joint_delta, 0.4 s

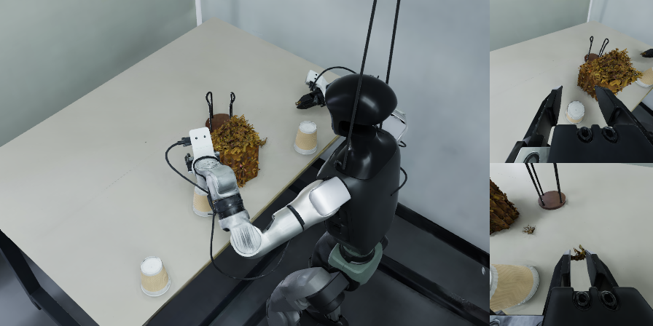R joints -23 -54 -4 23 29 30 47, 352 -289 69, 72 38 -58, 46 -89 -1, 20. L joints -44 73 1 -11 -70 64 -18, 345 171 210, 71 -50 -49, -57 -82 1, 49. Camera -321 786 1145, 44 -52 -73, -76 -65 0

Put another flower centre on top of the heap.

R487507500357544602444496 L500500500500500500500501
